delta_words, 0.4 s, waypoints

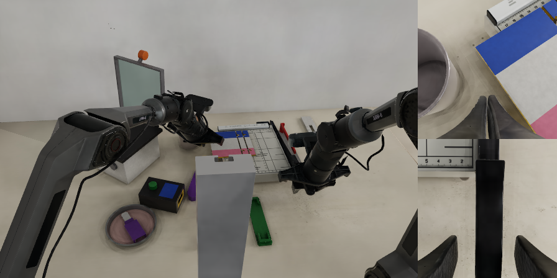R 240 591 558, -3 96 29, 100 0 10, 48. L -19 586 732, 26 84 48, 88 -1 -47, 0. Camera 603, 0 62 79, 100 0 0

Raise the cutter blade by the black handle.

R left 2 down 3 away 5 tipaway 1 open 1 L right 5 down 3 away 1 tipaway 1
